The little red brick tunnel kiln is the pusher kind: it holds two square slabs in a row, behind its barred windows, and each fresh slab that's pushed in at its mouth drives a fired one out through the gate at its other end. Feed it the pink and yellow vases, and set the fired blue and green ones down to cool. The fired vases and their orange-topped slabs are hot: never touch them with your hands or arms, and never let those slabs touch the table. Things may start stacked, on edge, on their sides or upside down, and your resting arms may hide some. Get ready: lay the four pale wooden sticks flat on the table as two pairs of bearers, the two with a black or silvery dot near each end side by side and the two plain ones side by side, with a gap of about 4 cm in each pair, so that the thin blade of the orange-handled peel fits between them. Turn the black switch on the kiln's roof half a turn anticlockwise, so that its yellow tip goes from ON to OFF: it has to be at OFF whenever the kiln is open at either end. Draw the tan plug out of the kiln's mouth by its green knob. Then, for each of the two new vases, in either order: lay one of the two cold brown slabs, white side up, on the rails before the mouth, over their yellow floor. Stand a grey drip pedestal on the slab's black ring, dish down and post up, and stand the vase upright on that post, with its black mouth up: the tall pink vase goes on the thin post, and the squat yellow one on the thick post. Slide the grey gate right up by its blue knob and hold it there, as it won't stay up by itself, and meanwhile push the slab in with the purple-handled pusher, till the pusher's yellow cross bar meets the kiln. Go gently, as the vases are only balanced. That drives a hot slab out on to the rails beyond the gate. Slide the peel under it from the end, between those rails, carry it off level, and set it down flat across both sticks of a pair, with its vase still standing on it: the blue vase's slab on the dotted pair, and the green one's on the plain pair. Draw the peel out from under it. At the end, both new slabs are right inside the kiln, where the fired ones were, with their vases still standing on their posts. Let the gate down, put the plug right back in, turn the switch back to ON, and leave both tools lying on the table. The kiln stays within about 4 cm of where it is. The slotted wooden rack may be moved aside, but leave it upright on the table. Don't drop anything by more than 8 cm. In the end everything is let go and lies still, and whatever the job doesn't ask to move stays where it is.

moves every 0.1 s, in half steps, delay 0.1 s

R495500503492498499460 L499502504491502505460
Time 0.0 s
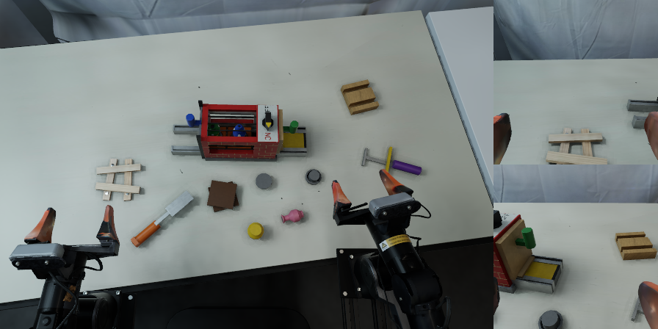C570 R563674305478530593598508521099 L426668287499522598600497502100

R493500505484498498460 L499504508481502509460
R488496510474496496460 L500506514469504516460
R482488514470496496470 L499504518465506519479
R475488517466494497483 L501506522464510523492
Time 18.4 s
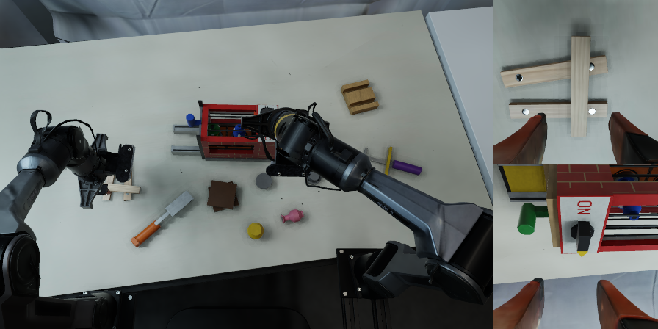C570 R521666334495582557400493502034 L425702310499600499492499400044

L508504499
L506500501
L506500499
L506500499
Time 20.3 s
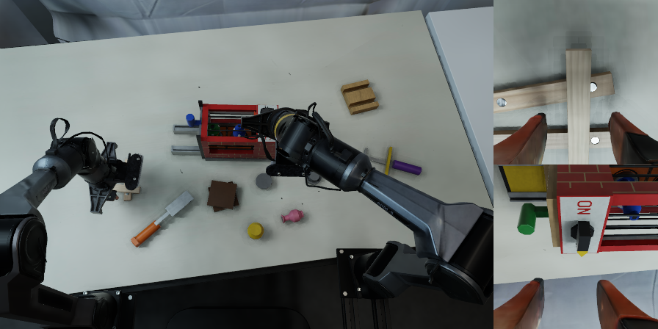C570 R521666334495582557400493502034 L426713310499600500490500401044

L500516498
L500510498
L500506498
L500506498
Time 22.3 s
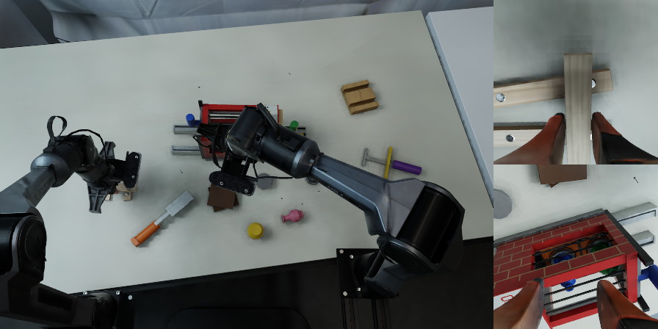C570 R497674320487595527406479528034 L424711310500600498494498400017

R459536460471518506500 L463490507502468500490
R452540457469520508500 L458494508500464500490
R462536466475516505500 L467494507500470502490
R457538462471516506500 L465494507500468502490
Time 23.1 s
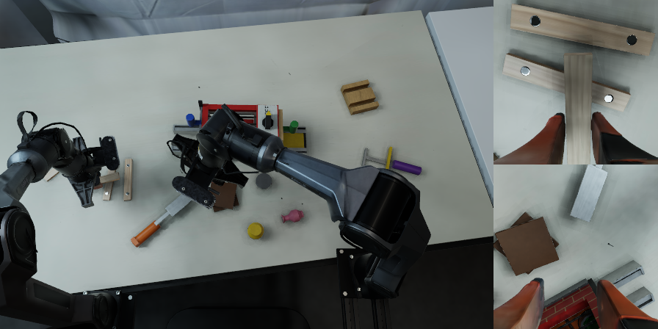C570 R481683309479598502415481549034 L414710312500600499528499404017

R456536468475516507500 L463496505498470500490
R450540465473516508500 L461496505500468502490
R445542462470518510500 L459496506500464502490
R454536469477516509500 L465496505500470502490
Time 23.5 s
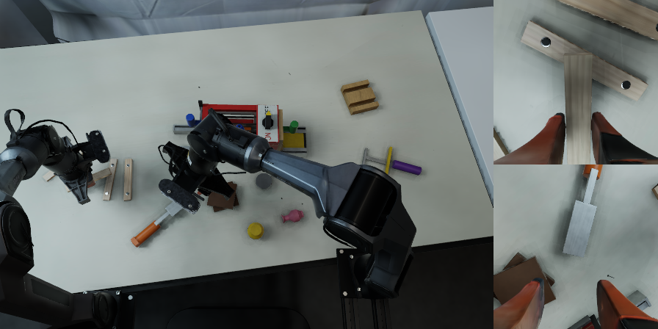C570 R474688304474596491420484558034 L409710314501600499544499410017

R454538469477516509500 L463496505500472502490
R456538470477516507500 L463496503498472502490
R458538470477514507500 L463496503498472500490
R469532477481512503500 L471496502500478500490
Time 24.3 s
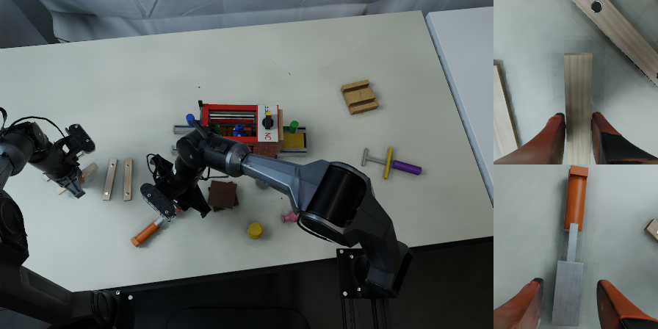C570 R462696297464590477429489570034 L402711315501600497563497423017

R490528486492504499500 L481504505502490502490
R494530487492504497500 L481504507504492503490
R492526487492504499500 L483504508504492503490
R492526487492502499500 L483504508504492503490
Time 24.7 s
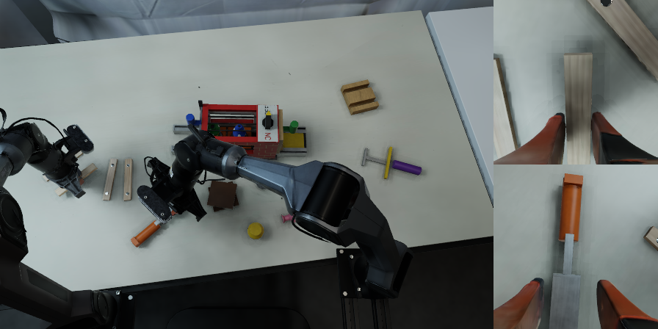C570 R460699296462589476431489572034 L401713315502600497566497425017

R495524489492502497500 L485502506504492503490
R499520492494502497500 L487500504504494503490
R501514494 L489498505
R501512496 L492498503
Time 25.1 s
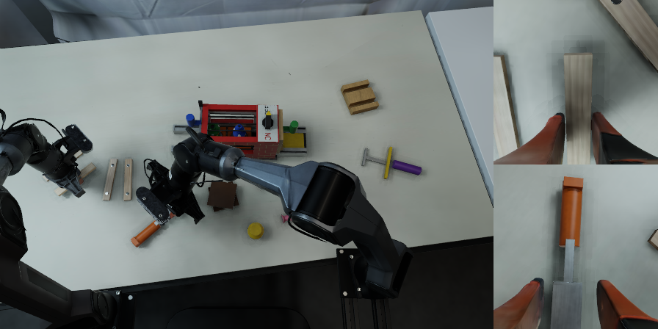C570 R459700295461589475432491573034 L400713315501600498567497426017

R501512494 L492498503
R503512494 L492498503
R503510494 L492498501
R503508496 L494498501
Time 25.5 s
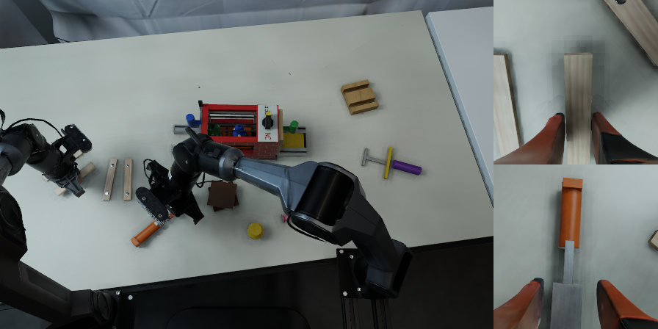C570 R458701294461589474432491573034 L400713315501600498568498427017

R502506498 L496498501
R502504498
R502504498
hold
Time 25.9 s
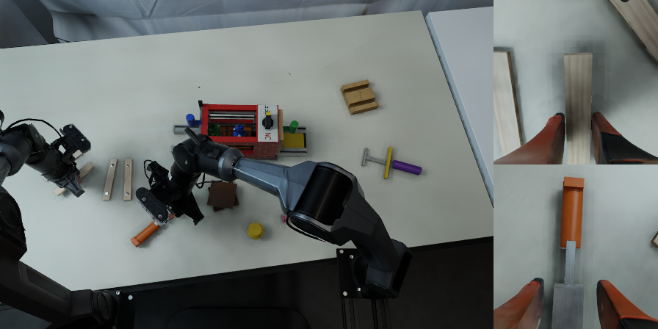C570 R459701294462589474432492573034 L399713315501600498569498428017

hold
R495520495498500498500 L501508504
R491534491496502497500 L505516509
R489532490 L505518509
R487528494498502498500 L505518507
R487522494 L504516503
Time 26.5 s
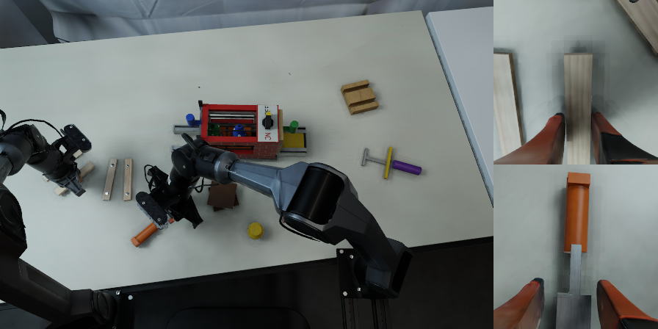C570 R458707292463589472432495573034 L399715316500600499570499428017

R486520496 L504514501
R486512500 L506512501
R484508502 L506510499
R484506502 L506508497
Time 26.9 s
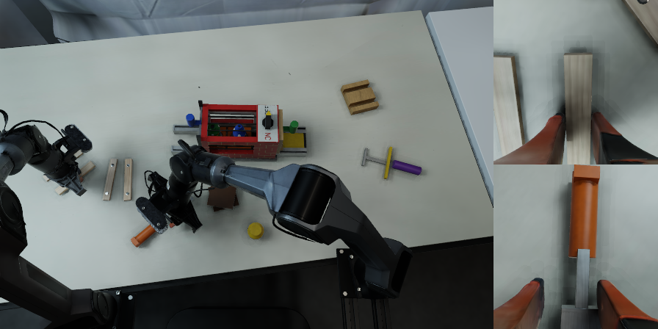C570 R457711291465589472432497573034 L399716317500600500570500428017

R484506500 L507506495
R484506500 L507506495
R486504502 L506506497
R490500503 L505504497
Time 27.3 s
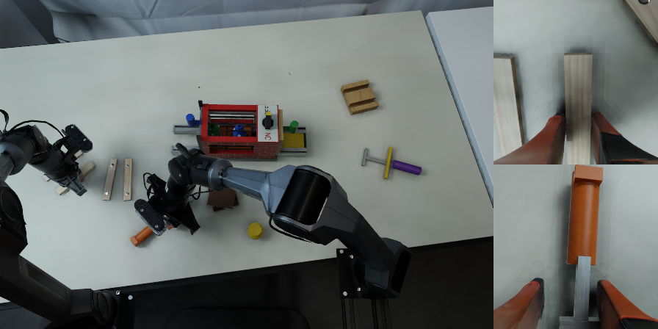C570 R456713290465589472432496574034 L399717317500600500570500428017

R491496505 L505502497
R491494505 L503502496
R491494505 L503502496
R491494505 L503502496
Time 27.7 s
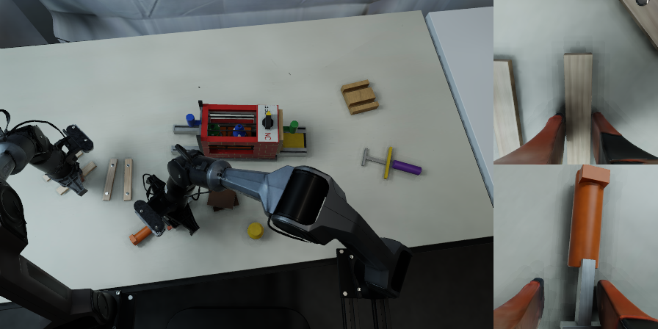C570 R456714290465589472432496574034 L399717317500600499569499428017

R494494503 L503502496
R496496501 L503502496
hold
hold
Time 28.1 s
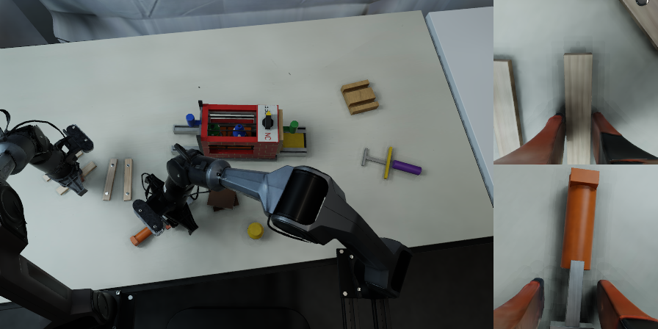C570 R455713290464589472433496574034 L399717317500600499569499428017

hold
hold
hold
R500500502498500500466 L500502498498500500525
R502500500498500500466 L500500498498500500524
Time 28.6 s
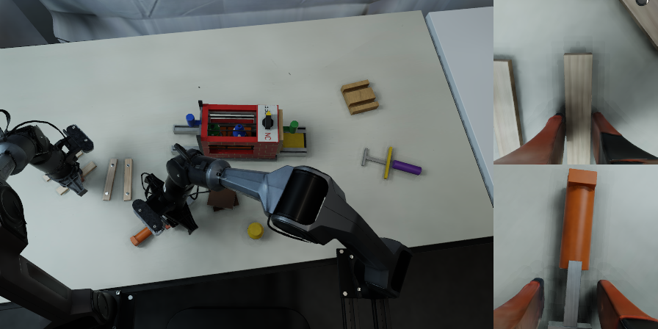C570 R455713291464589473433495574027 L399717317500600499569500428020

R502500498498500500480 L500500500498500500516
R502500498500500500492 L495502503
R502500498498500500492 L493502505
R502502498498500500492 L493502505
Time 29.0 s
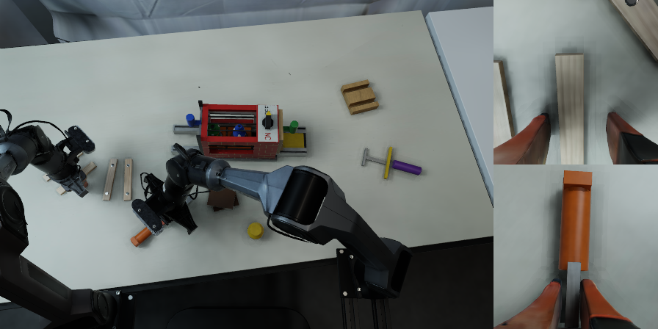C570 R454713291463589473433495574009 L400717316501600498569498427039

L493500505
R506472503498504500492 L493500505
R509442505496508499492 L493500505
R511428510488520500492 L493502505
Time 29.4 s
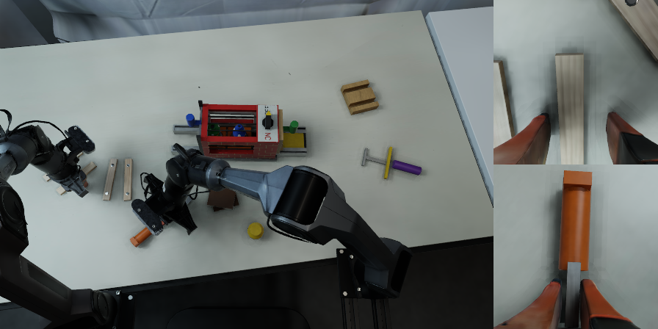C570 R454712290463589472433496574009 L400717316501600498569498427039

R512424516482532501492 L493502505
R511432522479540503492 L493500505
R511440520475544503492 L493500505
R510442518473544502492 L493502505
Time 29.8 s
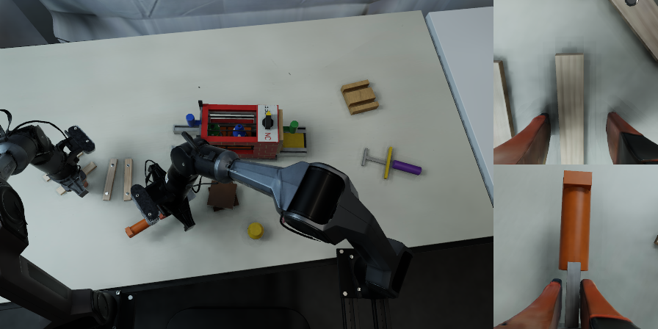C570 R456703293458586471446502584009 L400717316501600498569498427039

R510442518473544502492 L493500505
R510444516471542502492 L493500505
R510444516471542502492 L493502505
R510446516471540502492 L493502505
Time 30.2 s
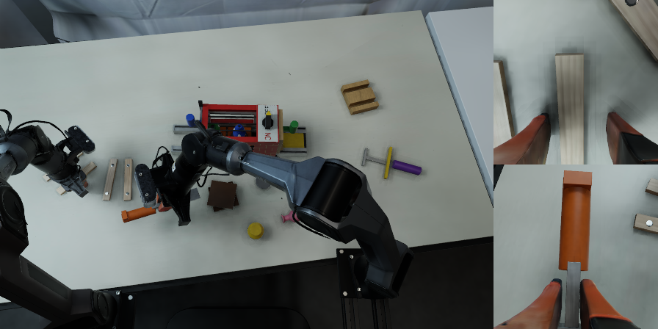C570 R457696295451582470468515594009 L400717316501600498569498427039

R512446516471540502492 L493500505
R512446516469540502492 L493500505
R512446518469540502492 L493502505
R510448516469538504492 L493500505
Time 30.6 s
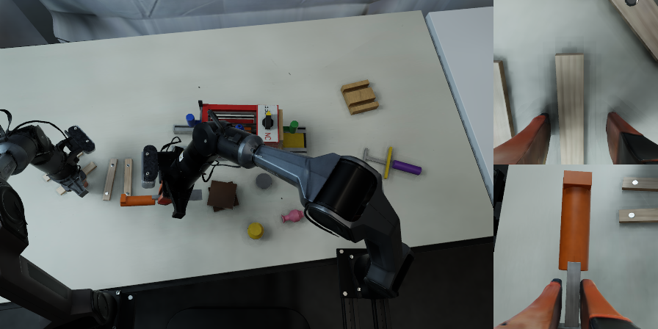C570 R458690298444577470490530595009 L400717316501600498569498427039

R510448516469538504492 L493500505
R510450516467538503492 L493500505
R512450516467538503492 L493502505
R512452516467536503492 L493474505
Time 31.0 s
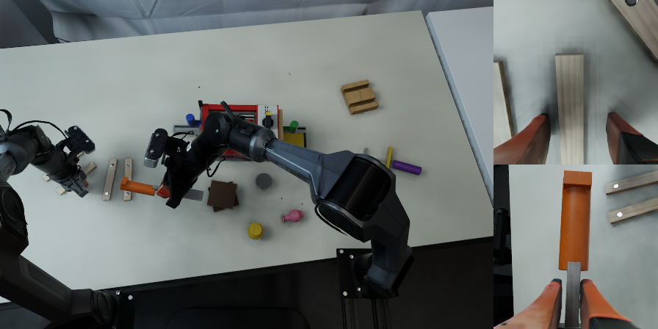C570 R459684301437572470511546588009 L400717316501600498569498427039

R512452516467536503492 L495446503
R510452516465534503492 L505428505511504510500
R510452516465534503492 L514414514524510519500
R512454516465534503492 L526422518535518525500
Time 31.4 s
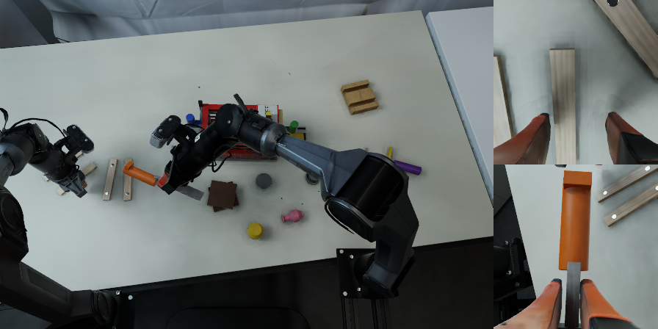C570 R461679304431566472528561574009 L402711315499600498568499427039

R512454514465534503492 L532436515537520527500
R512456514465532505492 L534444515541520524500
R512456514463532505492 L534444517543520522500
R512458514463530505492 L536440519548522517500
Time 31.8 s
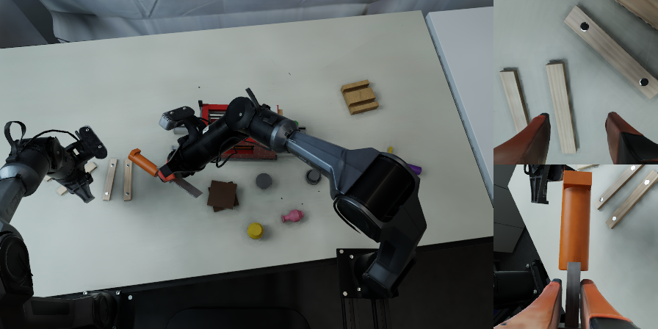C570 R462674307425561474541573554009 L408703314487598516557521421039

R510458514463530505492 L538440519548522515500
R512460514463530505492 L540438520551522511500
R512460514463530505492 L542438520550522507500
R512460514461528507492 L546438519550522501500
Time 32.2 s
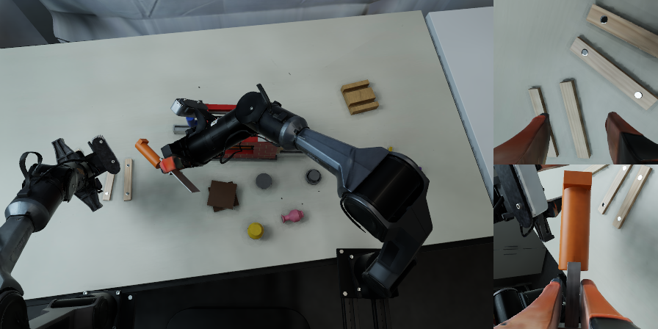C570 R464670310420555476548583530009 L415696314483590540544543421039

R512460514461528507492 L548436519551522499500
R512462514461526507492 L550436517551524495500
R510462514461526507492 L552434517550524491500
R510464514461526507492 L556432518550524489500
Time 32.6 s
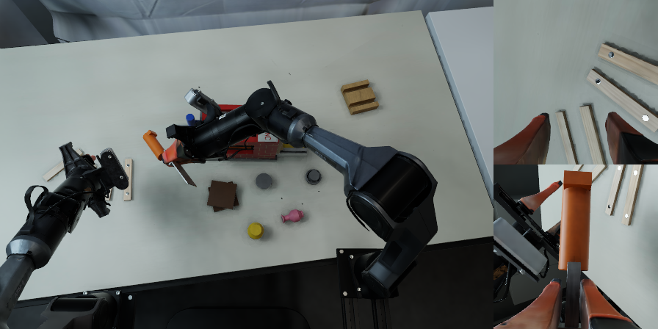C570 R465667313415549479550587502009 L423690315490578562535561429039

R512464512461524507492 L558430516548526487500
R512466512461524507492 L561428515547526480500
R512466512461524507492 L561428513544526478500
R512468512458522508492 L567428509538530473500
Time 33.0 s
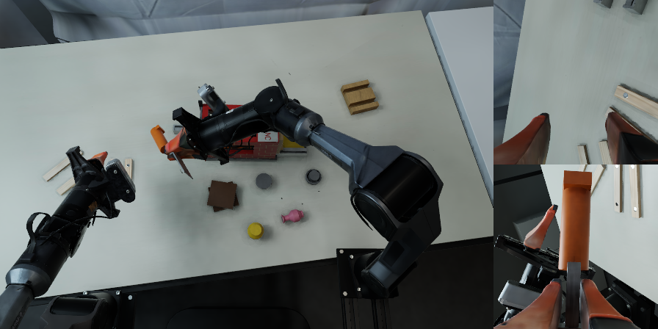C570 R466664316412544483547585475009 L432683315504562578531574440039

R512470512458522508492 L574428506534532471500
R510474512460520509492 L572430506531532468500
R509476507465518507492 L568432506527532469500
R508478503477510507492 L548444505519522476500
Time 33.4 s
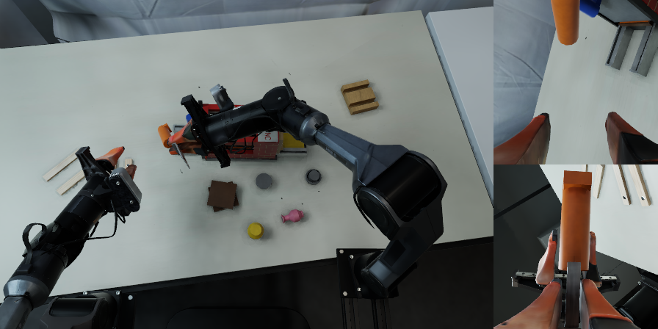C570 R468663318409538486540577450009 L444675316528547584532578446039

R506480499487504504492 L540454504513520480500
R505480497 L533460507509518481500
R505480495 L533460507508518483500
R503480494 L529460510508516485500
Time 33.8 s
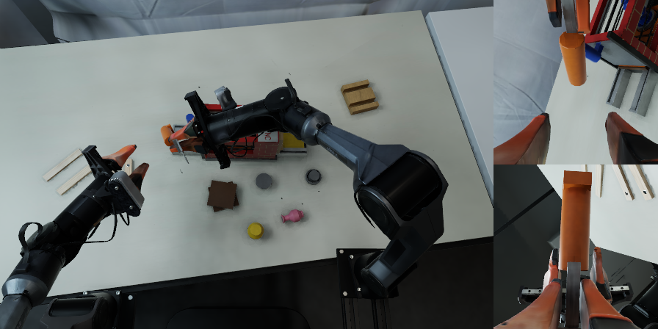C570 R468663319408537487537573443009 L451671315543539582534577446039

R503480494 L522460513510514487500
R503484494 L516462512508512489500
R503488496 L514464512508510489500
R500494498 L514464512506510489500
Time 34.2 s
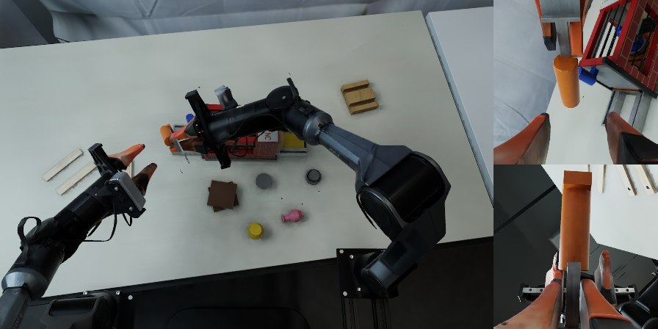C570 R468661319407535486537573443009 L456669314552535578534575443039

L514466514506510489500
L512466514505508491500
L506470513507504495500
L500472514506502497500
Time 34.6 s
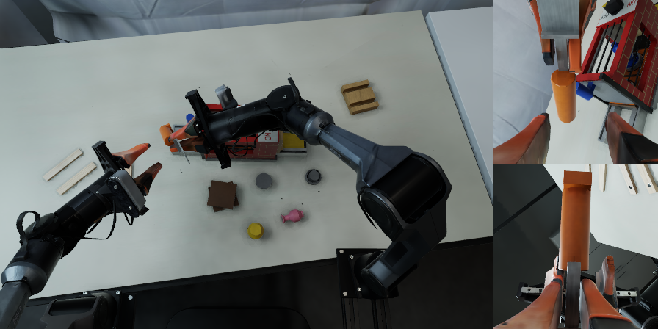C570 R469660318407535486536574443009 L459667314557533575534573441039

L498474514506500497500
L498474516506500497500
L496474516506500497500
L496474516508500497500
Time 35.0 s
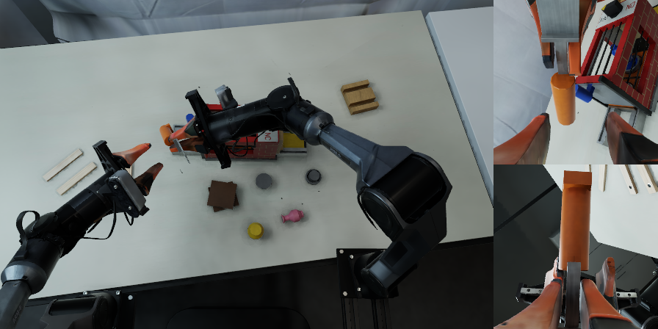C570 R469660318407535486536574443009 L459667314558533574534573441039

L496480512506498499500
L497488506
L497494504
L497496504
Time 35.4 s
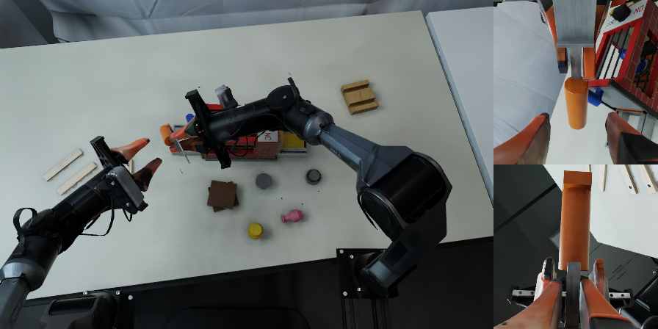C570 R469660318407535486536574443009 L459664315559531575535574442039

hold
hold
hold
hold
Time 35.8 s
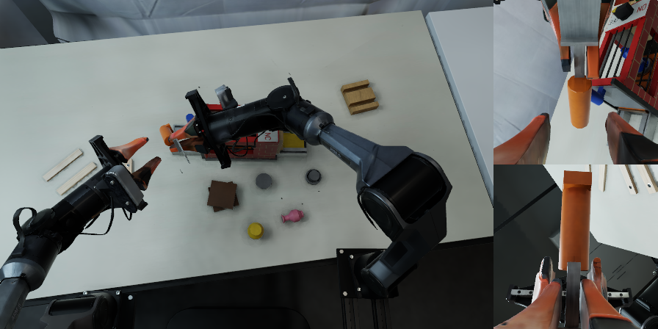C570 R469660318407535486536574443009 L458664316558531576535574443039

hold
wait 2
L514504512
L525508524500502500500
L527512526
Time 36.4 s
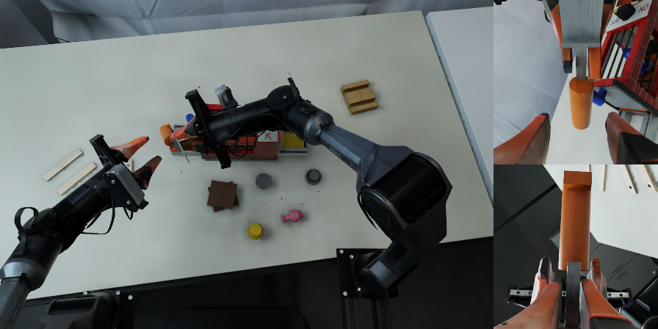C570 R469660318407535486536574443009 L459664317558530576536574443039

L523516525
L521516521
L518514519496502499500
L514512516
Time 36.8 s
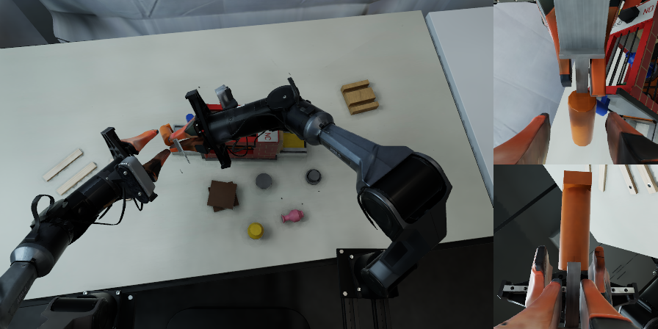C570 R469660318407535486536574443009 L463665321558530576535575443039

L514512514
L514514514
L514514514
L512514514
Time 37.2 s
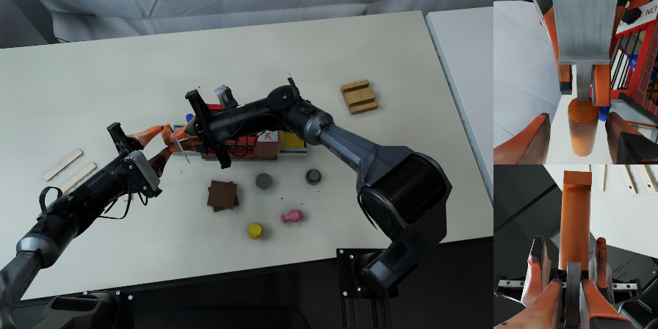C570 R469660318407535486536574443009 L465666323558530575535574443039

L509512509
L505510505
L504508501
L504508499
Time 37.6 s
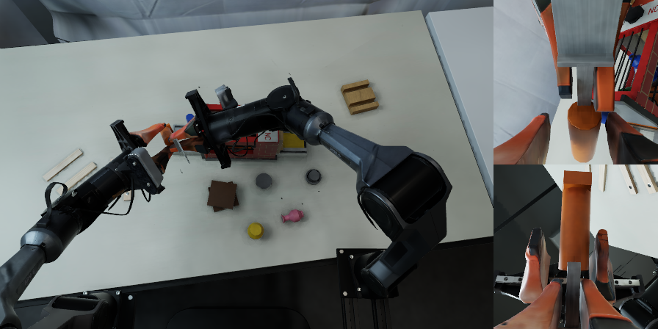C570 R469660318407535486536574443009 L466667325558530575535574443039

L504506501
L502504500
hold
hold
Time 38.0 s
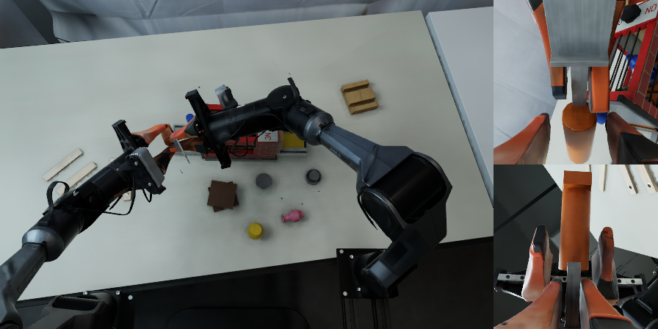C570 R469660318407535486536574443009 L466667325559531575535574442039

hold
L500500500500500500472
L500500500500500500472
L500500500500500500485
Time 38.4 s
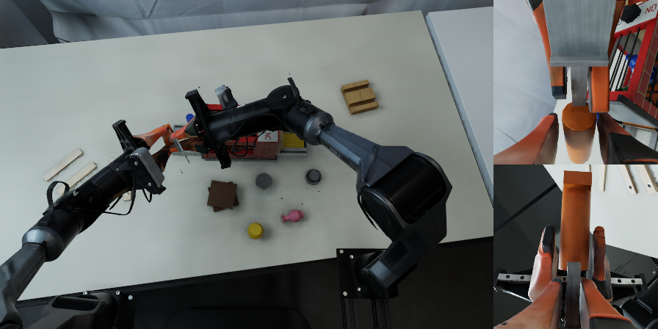C570 R469660318407535486536574443009 L466667325559531575535574442024

L500500500500500500490
L500500500500500500490
L500500500500500500490
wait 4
R500500500500500500514
R500500500500500500514
R500500500500500500511
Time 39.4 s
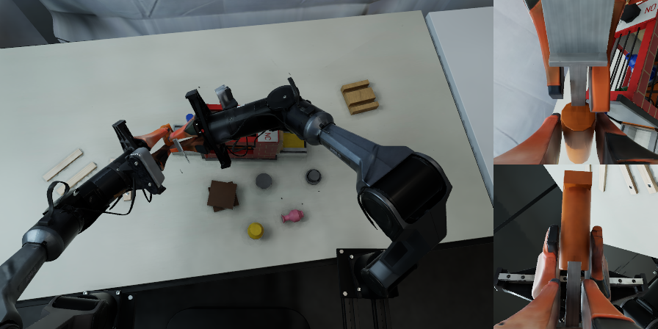C570 R469660319407535486536574443016 L466668325558532575535573442022

hold
hold
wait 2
R524494503
R548486507
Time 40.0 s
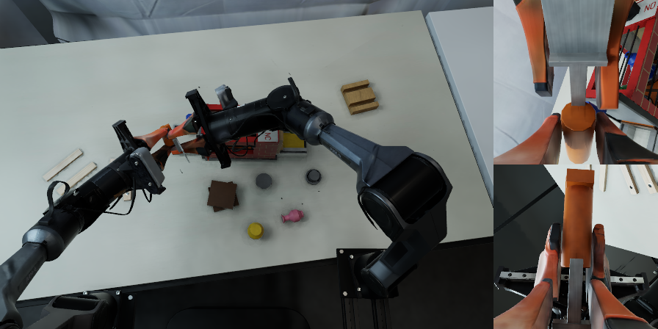C570 R469660319407535487536574443022 L466668325558532575535573442022

R567484509508498497500
R577492511517496494500
R571504510527494492500
R563514509536492491500
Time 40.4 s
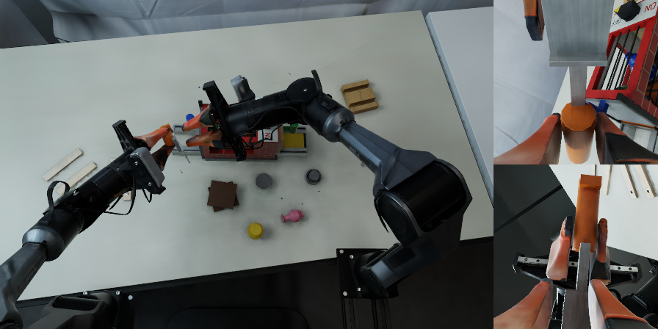C570 R478655321407535489536578448022 L466668325558532575535573442022

R557520510542492490500 L490504503501496508490
R555524512544492488500 L479510507501490518490
R553524511544490486500 L464520513500484530490
R552526515544492486500 L451526515497480538490
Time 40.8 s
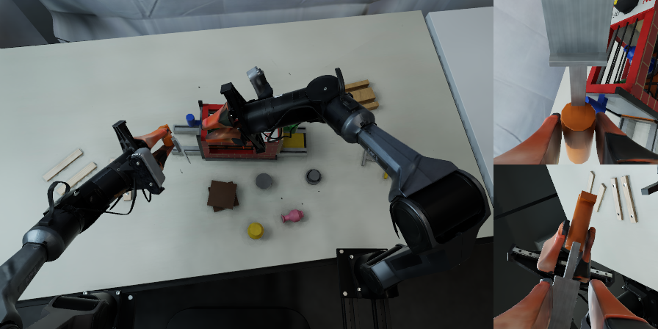C570 R486656323409541493541586469022 L465669325555535576532575442022

R554528518545492484500 L445530518492480543490
R554530518545492484500 L443532520490480543490
R556530518545490484500 L443534520488482545490
R556530518545488482500 L445536518486484544490
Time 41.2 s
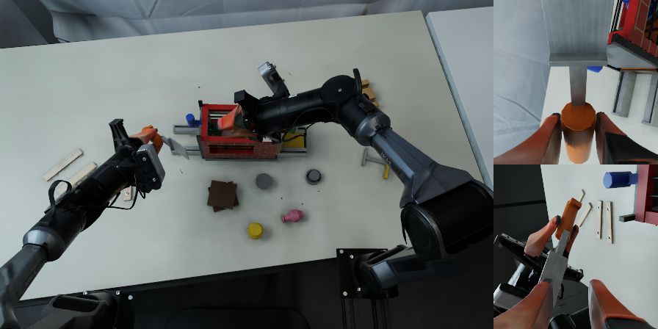C570 R494658325412547499547588493022 L456675328538550578520578441022

R556530518545488480500 L445540517482484544490
R556530516543488480500 L445544517478484543490
R556532516543488480500 L445546515475486545490
R556532516541486480500 L443546514474486545490
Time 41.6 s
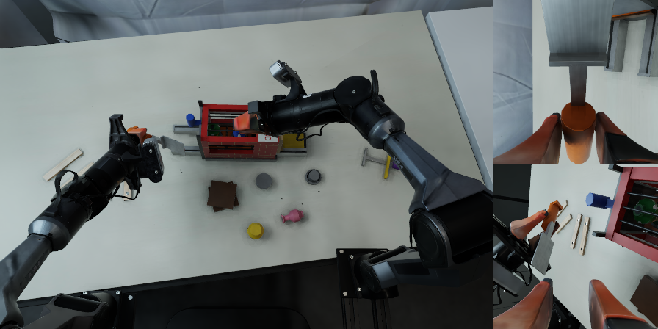C570 R502660327416554506554582519022 L448681330518563575507575435022

R558532518542486478500 L444546512470488542490
R558534518542484476500 L446546511468488540490
R558534516540484475500 L449546507466488538490
R558536516538482475500 L449546507466488538490
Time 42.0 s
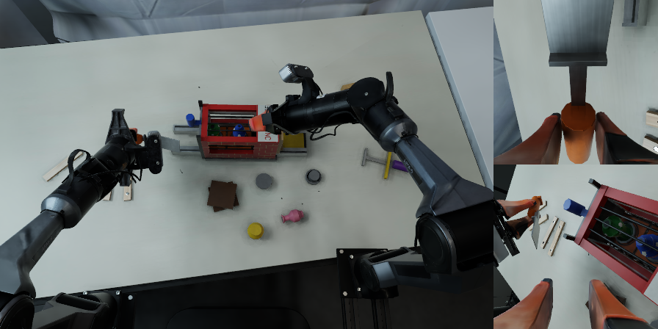C570 R510663330421560512559569542022 L440688333498576565495565424022

R560536517538482475500 L449546507465488535490
R560536517538482473500 L449546507463488535490
R560538517536480473500 L447546505461486535490
R560538517534478471500 L447546503459486533490
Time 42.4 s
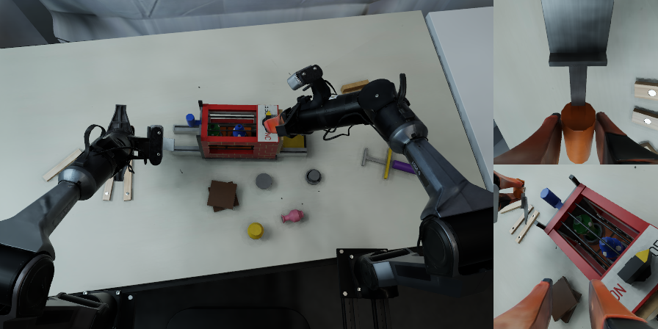C570 R518666332427566516560551562022 L433696335480585549489548413022

R562538517532478470500 L445544500459486531490
R563540515530478470500 L446546498457486530490
R563542515530476470500 L444546498456484528490
R563544515529476470500 L442544498456484528490
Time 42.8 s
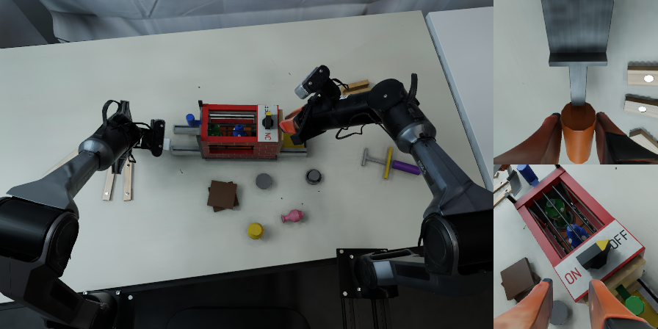C570 R526670335434572520556530577022 L427703337465589529489527404022

R545534510519482478500 L453530491467486520490
R541534508515484480500 L457526490471488516490
R539536508511484481500 L461524490472488514490
R541538508511484479500 L463524493474490514490
